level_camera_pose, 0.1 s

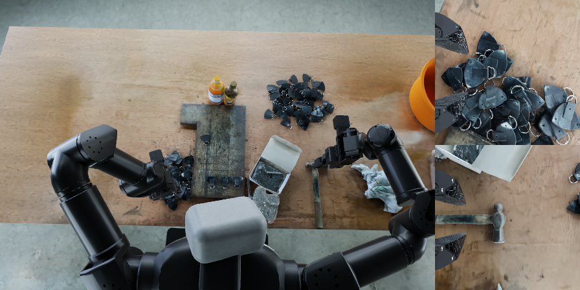R 437 1141 317, 0 100 -1, 100 0 -3, 43. L -194 1233 218, -7 100 -3, 95 7 30, 61. Camera 1271, 1 94 34, 100 -1 0
R609785329500600499600500497043 L452808304493600497595507530061

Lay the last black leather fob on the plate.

R609785329500600499600500498044 L451811304493600497595507530062
